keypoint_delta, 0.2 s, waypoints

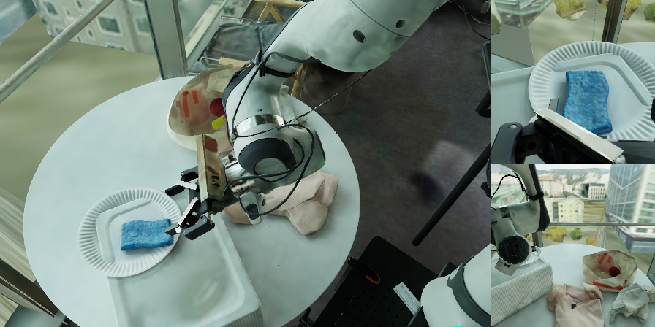R -164 628 374, -86 49 -11, -13 -2 99, 87. Camera 862, 0 78 63, 100 0 0

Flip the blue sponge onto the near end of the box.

R513507494503510504510514505
